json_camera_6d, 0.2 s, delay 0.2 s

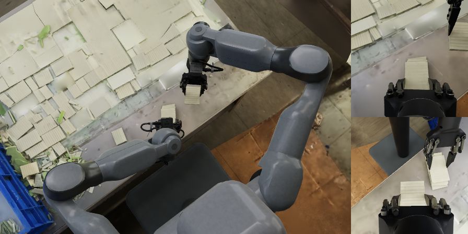R 69 -91 1352, -3 52 85, -100 -7 1, 60. L -29 13 1398, -2 -28 96, 100 -3 1, 58. Camera 1400, 0 -19 -98
{"right": {"position": [0.069, -0.091, 1.352], "rotation": [-0.063, 0.850, -0.523, -0.998, -0.068, 0.011], "gripper": 0.060}, "left": {"position": [-0.029, 0.013, 1.398], "rotation": [-0.028, -0.958, -0.285, 0.999, -0.032, 0.007], "gripper": 0.058}}

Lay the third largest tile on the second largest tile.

{"right": {"position": [0.069, -0.091, 1.352], "rotation": [-0.064, 0.850, -0.522, -0.998, -0.068, 0.011], "gripper": 0.049}, "left": {"position": [-0.028, 0.013, 1.398], "rotation": [-0.025, -0.958, -0.286, 1.000, -0.028, 0.005], "gripper": 0.074}}
